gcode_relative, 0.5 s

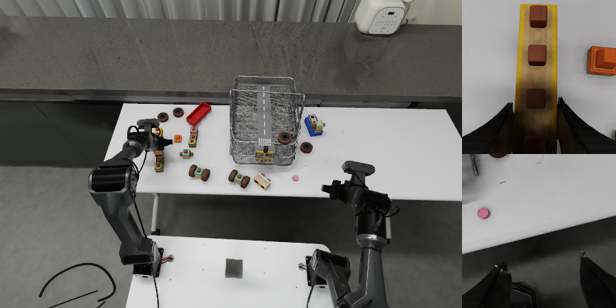R 207 -334 200, 52 -10 -85, -19 -98 0, 55. L 438 343 67, 48 7 -87, 15 -99 0, 31. Camera -130 -2 938, 52 3 -85, 5 -100 -1

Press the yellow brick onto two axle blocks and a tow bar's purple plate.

T1 G91 G1 X0.4 Y-0.7 Z-0.2 A0.1 B0.1 C-0.1 S55.8
T2 G91 G1 X-16.0 Y-2.9 Z-28.1 A-0.8 B5.2 C-0.2 S17.1
